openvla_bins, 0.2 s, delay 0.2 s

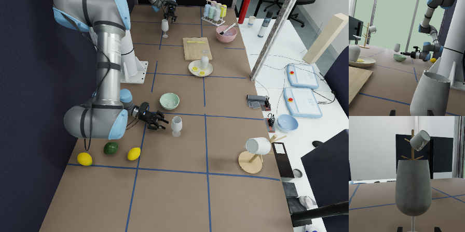R -55 56 1111, 91 41 -12, -41 75 -52, 44. L -46 -924 1735, -9 88 -47, -97 -18 -15, 44. Camera 1004, 1 -57 -82

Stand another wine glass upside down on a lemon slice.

128 128 128 128 128 128 128 128 137 130 128 127 129 127
